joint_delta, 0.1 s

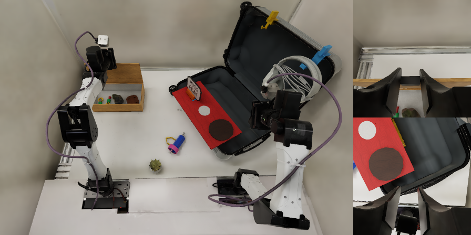R joints -9 53 82 -74 -8 -7, 193 -316 307, 71 2 -71, 3 -100 0, 29. L joints 2 111 93 2 1 0, 591 317 256, 96 0 -26, 0 -100 0, 30. Camera -180 5 950, 52 -2 -86, -2 -100 2

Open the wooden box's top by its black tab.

R500500500500500500501 L490526523505495502494
